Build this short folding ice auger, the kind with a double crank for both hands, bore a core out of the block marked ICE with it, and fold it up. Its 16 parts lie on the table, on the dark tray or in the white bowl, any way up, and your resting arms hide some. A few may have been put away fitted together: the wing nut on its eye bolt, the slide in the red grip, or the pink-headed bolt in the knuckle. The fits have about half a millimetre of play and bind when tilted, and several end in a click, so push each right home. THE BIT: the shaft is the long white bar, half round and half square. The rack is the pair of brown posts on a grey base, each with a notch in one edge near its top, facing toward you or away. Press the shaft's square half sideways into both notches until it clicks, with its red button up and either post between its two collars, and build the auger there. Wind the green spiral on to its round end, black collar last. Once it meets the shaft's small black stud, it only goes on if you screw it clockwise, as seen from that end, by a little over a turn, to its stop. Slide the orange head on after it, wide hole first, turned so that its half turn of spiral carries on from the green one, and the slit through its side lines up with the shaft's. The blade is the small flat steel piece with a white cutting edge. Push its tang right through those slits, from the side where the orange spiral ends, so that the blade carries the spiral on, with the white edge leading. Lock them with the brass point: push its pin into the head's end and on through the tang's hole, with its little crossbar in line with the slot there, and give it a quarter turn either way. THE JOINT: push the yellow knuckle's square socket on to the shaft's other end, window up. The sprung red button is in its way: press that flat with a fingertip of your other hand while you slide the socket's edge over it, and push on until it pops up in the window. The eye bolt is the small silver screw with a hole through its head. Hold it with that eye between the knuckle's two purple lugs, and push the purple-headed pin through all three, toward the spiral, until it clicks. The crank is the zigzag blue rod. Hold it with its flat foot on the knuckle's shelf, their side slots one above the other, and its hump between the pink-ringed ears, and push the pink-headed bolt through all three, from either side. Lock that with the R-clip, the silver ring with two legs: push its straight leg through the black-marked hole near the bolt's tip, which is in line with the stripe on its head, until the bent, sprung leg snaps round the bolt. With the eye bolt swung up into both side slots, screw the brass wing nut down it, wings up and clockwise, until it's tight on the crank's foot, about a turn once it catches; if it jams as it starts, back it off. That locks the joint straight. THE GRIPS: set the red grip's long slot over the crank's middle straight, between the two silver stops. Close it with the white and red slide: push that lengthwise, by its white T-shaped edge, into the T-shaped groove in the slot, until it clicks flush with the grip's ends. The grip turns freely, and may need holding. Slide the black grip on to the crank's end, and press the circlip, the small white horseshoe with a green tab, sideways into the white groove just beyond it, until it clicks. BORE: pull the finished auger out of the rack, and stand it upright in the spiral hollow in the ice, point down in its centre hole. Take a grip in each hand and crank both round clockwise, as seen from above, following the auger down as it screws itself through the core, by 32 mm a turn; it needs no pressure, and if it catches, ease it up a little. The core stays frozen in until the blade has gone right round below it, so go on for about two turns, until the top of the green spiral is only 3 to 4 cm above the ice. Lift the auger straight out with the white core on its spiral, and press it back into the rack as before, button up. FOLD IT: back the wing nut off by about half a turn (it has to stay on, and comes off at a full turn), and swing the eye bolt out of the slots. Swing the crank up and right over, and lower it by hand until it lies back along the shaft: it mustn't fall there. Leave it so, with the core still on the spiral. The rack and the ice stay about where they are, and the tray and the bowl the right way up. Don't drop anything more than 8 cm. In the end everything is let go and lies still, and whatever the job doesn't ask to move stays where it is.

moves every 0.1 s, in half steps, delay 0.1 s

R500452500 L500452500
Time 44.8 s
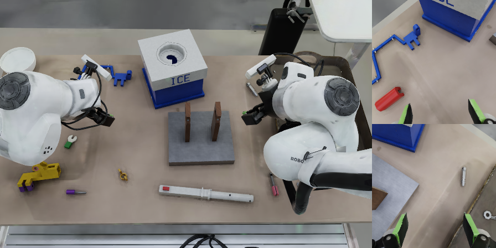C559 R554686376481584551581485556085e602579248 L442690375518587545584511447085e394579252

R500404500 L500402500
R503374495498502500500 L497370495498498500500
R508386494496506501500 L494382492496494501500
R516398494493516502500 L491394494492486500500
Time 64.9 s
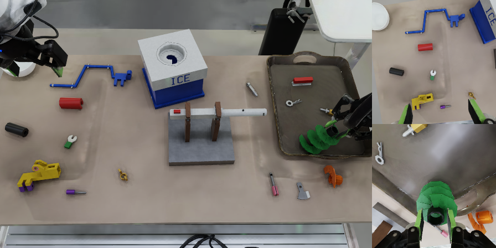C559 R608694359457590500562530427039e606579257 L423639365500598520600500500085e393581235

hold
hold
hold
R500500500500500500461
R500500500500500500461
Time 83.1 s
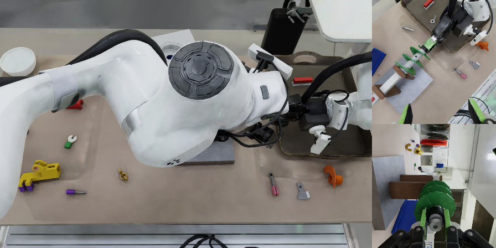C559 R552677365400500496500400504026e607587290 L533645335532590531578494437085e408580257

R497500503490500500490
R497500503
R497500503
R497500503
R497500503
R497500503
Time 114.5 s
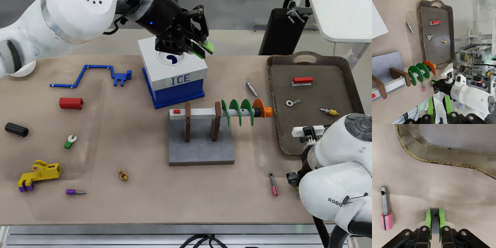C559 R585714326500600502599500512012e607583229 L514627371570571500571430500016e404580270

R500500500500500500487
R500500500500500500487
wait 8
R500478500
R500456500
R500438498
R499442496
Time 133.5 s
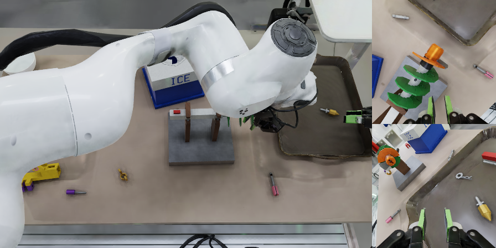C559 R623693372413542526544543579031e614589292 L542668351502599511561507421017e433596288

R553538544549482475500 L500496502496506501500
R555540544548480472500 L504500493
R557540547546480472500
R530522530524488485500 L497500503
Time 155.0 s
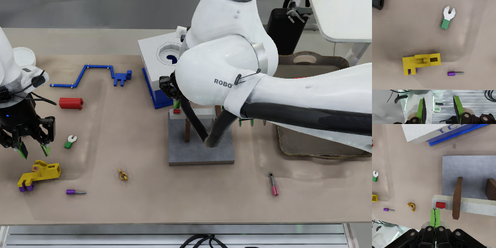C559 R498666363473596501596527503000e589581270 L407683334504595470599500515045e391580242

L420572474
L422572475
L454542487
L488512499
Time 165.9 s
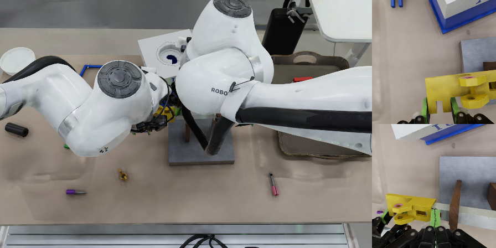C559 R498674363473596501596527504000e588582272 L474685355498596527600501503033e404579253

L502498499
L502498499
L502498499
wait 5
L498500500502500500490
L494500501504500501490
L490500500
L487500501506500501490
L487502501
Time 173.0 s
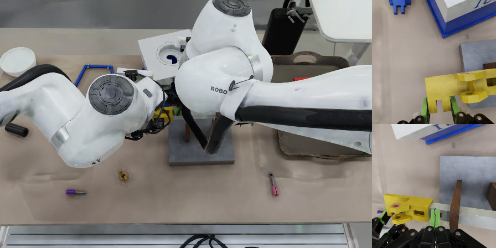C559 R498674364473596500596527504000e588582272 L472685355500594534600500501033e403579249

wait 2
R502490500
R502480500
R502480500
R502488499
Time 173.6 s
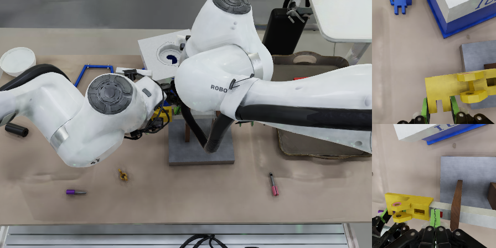C559 R498672364473596500596527504000e588582272 L472685356500594534600500501033e403579249

R504496499
R502494500
R502494500
R501494502
R502494500
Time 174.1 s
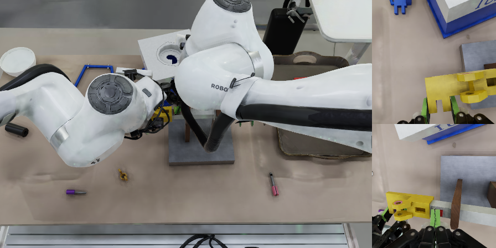C559 R498672364473596500596527504000e588582272 L472685356500594534600500501033e403579249

R502496500
hold
hold
hold
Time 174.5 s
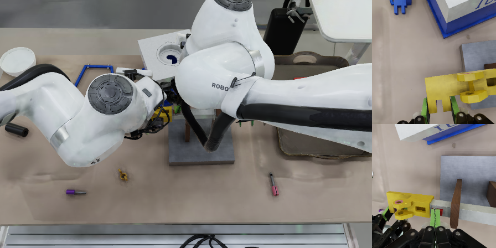C559 R498672364473596500596527504000e588582272 L472685356500594534600500501033e403579250

R500506500
R500512500
R500512500
R498512501
R498514501
R498514501
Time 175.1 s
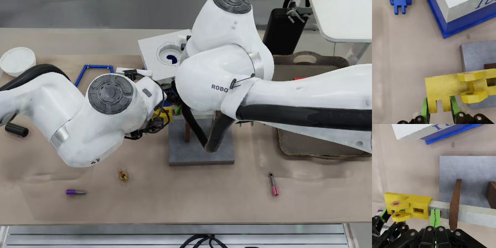C559 R498673364473596500596527504000e588582272 L472685356500594534600500501033e403579250

R498508501
R500506500
R500506500
R500506500
R500506500
R500504500
R500504500
R500504500
R500504500
R500504500
R500506500
R500504500
R500504500
R500506500 L502500500500502498490
R500504500 L506500499
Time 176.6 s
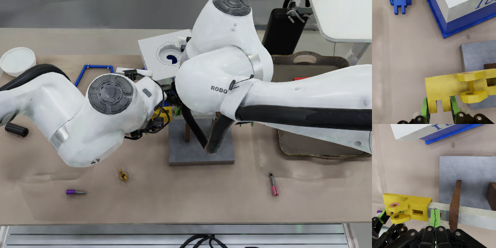C559 R498674364473596500596527504000e588582272 L472685356500594534600500501033e403579250

R500504500 L506500499502500499490
R500504500 L508500500
R500506500 L510500500504502499490
R500506500 L510500500
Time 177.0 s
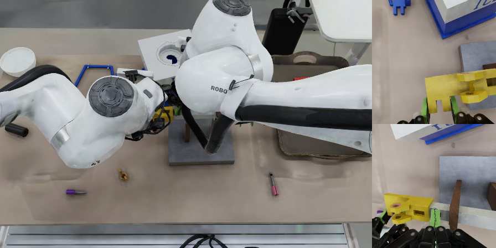C559 R498674364473596500596527504000e588582272 L473685356500594535600499501033e403579250

R500506500 L506500499
R500504500 L504498499
R500504500 L504498499
R500506500 L504498499
R500506500 L504498499
R500506500 L504498499
R500506500
R500506500
R500506500
R500506500
R500504500
R500506500
R500506500
R500506500 L498500500
R500506500 L494500501
R500506500 L490500500
R500504500 L486500499
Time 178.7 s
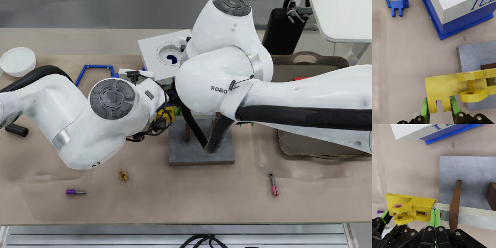C559 R498674364473596500596527504000e588582272 L474685356501593536600499500033e403579250

R500504500 L486500499
R500506500 L488500499
R500506500 L490500500
R500506500 L490500500
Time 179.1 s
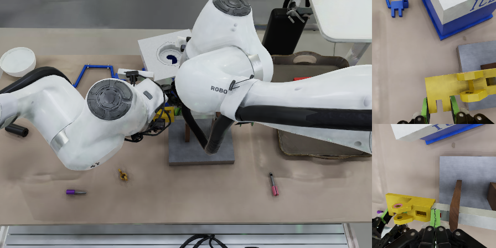C559 R498674364473596500596527504000e588582272 L474685356501593536600499500033e403579249

R500506500 L490500500
R500506500 L494500499
R500506500
R500506500
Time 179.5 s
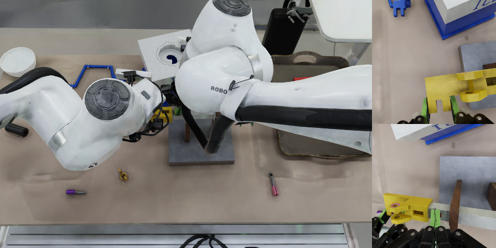C559 R498674364473596500596527504000e588582272 L472685356501593536600499500033e402579248

R500506500
R500504500
R500506500
R500506500
R500506500
R500498500
R500492500
R500486500
R502482500
R502486499
R502492499
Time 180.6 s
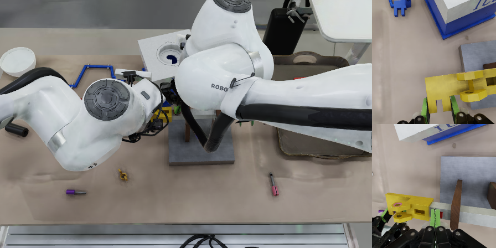C559 R498672364473596500596527504000e588582272 L472685355501593536600499500033e402579248

R502494500
R502494500
R500494500
R500494498
R500496498
hold
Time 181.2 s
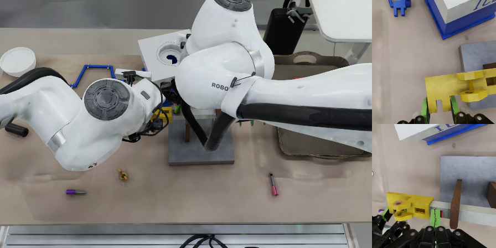C559 R498671364473596500596527504000e588582272 L472685356501593536600499500033e402579248

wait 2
R500506500
R500512500
R500512502
R500512502
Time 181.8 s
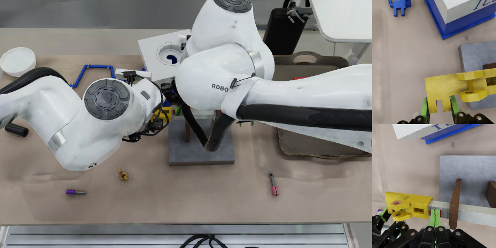C559 R498673364473596500596527504000e588582272 L472685356501593536600499500033e402579248

R500514502
R500514502
R500510502
R500508500
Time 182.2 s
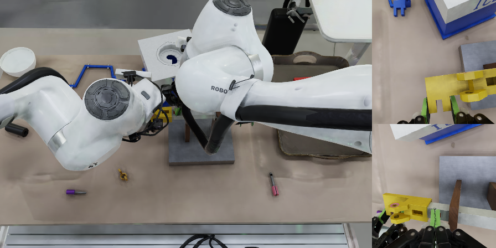C559 R498674364473596500596527504000e588582272 L472685356501593536600499500033e402579249

R500508500
R500508500
R500508500
R500508500
R500506500
R500506500
R500506500
R500506500
R500506500
R500506500
R500506500
R500506500 L504500501
R500506500 L506500501
R500506500 L508500500
R500506500 L510500500
R500506500 L510500500
R500506500 L510500500
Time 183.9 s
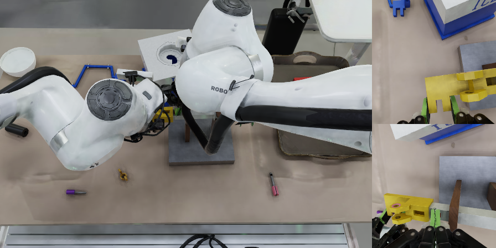C559 R498674364473596500596527504000e588582272 L473685356501593536600499500033e403579249

R500506500 L508500502
R500506500 L506500501
R500506500
R500506500
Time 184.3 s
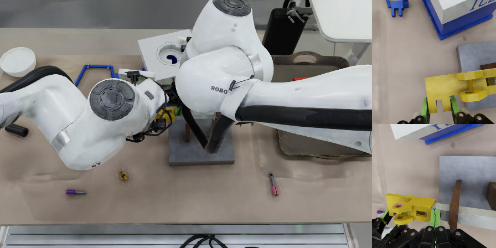C559 R498674364473596500596527504000e588582272 L474685356501593536600499500033e403579250

R500506500
R500506500
R500506500
R500508500
R498508500
R498506500
R498506500
R498506500
R498506500
R498486500498500500500
R498464500
R496446499
R499450498 L496502499
R502468499 L494502499
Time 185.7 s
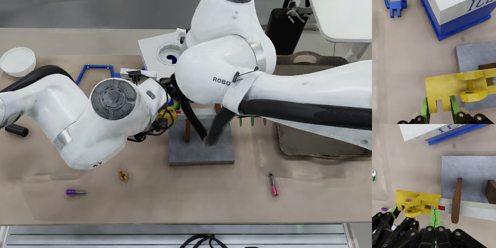C559 R498667364473596500596527504000e589582271 L475685356501593536600499500033e403579250

R501486502 L500502500
R502494500 L504502499
L510502500
L514500501
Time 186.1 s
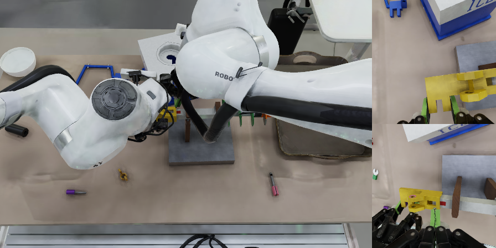C559 R498665364473596499596527504000e589581270 L476685356501593536600498500033e403579251

L512500501
L506500501
hold
hold
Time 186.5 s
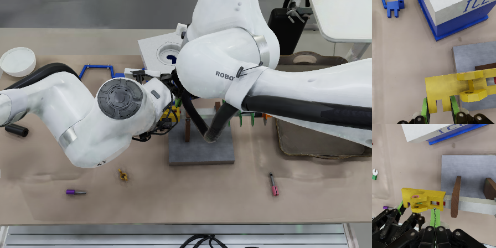C559 R498664364474596499596526504000e589581270 L478685356501593536600499501033e404579252

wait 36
L498502500502502500490
L496502501504504501490
L502502500
R496500501
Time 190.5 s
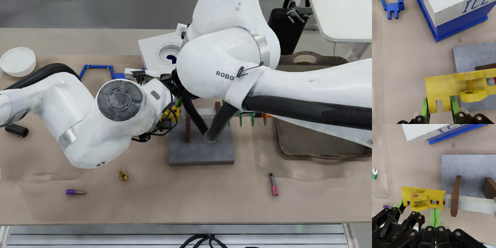C559 R499664363474596499596526504000e589581270 L477685357501593537600499499033e404579252

R495500503
R495500503
R495500503
R495500503
R497500503
R495500503
R495500503
R495500503
R495500503
R495500503
R495500503
R495500503
R495500503
R495500503
R495500503
R495500503
R495500503
R495500503
R495500503
R495500503
R495500503
R495500503
R495500503
R495500503
R495500503
R495500503
R495500503
R495500503
R495500503
R495500503
R495500503
R495500503
R495500503
R495500503
R495500503
R495500503
R495500503
R495500503
R495500503
R495500503
R495500503
R495500503
R495500503
R495500503
R495500503
R495500503
R495500503
R495500503
R495500503
R495500503
R495500503
R512484503
R526470502
R539462501 L507500498
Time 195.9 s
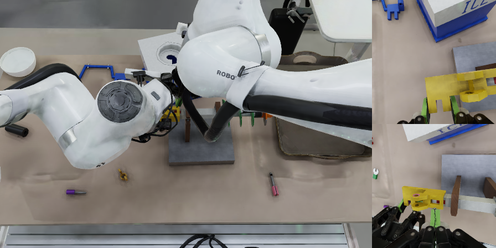C559 R499662364473596499596527504000e589581269 L478685356501593538600499499033e404579252

R541474502 L506500499502500500490
R530486503 L506500499
R524488502 L508500500
R524488502 L506502499
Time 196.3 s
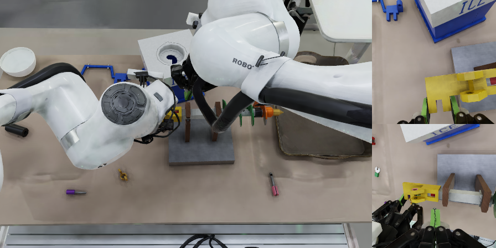C559 R505656363473596499596527504000e591580265 L479685356501592538600500499033e405579252

R522490501 L506502499
R520494503 L504500499
R518494502 L504500499
R520492503 L504500499502500500490
